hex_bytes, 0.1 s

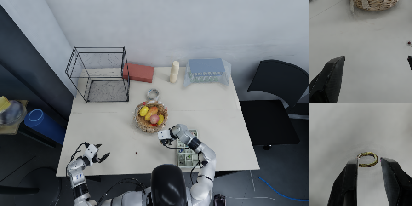R 64 993 282, -52 85 -13, -20 3 98, 22. L -257 912 215, 58 50 64, 74 -1 -67, 63. Camera 1056, 1 88 48, 100 -1 0

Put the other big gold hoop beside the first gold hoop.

7A280B7C57F47CC801FFF800800800800800800376
